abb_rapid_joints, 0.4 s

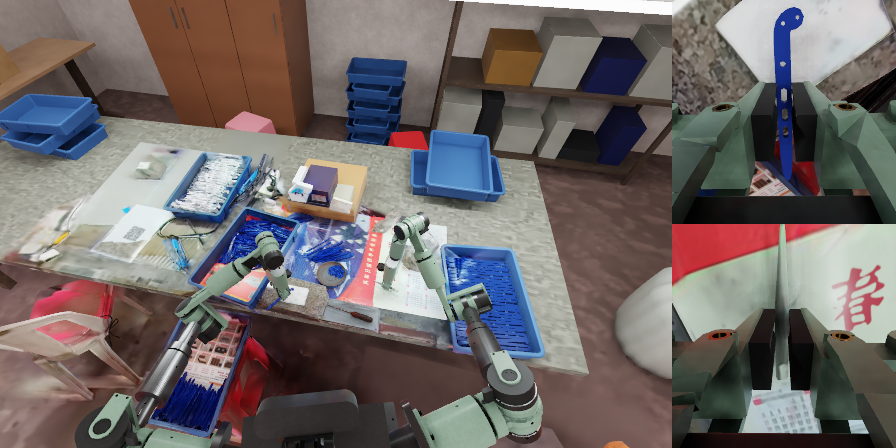R joints 153 -74 -98 -73 35 129 -28, 529 -277 39, 2 3 -100, 84 -54 0, 8. L joints 15 90 -44 -69 -60 112 -17, 517 128 62, 0 -1 -100, -79 -61 1, 9. Camera -127 -47 1181, 65 -4 -76, -9 -100 -3
T_ROB_R: MoveAbsJ [153.4,-74.4,-98.2,-73.4,35.4,128.8,-28.4], vmax, fine, tool0;
T_ROB_R: g_MoveTo 7.9;
T_ROB_L: MoveAbsJ [14.7,90.4,-44.1,-68.7,-60.3,112.2,-17.0], vmax, fine, tool0;
T_ROB_L: g_MoveTo 9.0;

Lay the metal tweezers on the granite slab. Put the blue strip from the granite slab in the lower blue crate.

T_ROB_R: MoveAbsJ [156.8,-78.9,-96.8,-72.6,32.6,131.3,-19.4], vmax, fine, tool0;
T_ROB_R: g_MoveTo 0.0;
T_ROB_L: MoveAbsJ [15.5,88.7,-48.3,-76.0,-60.8,118.4,-34.2], vmax, fine, tool0;
T_ROB_L: g_MoveTo 0.0;
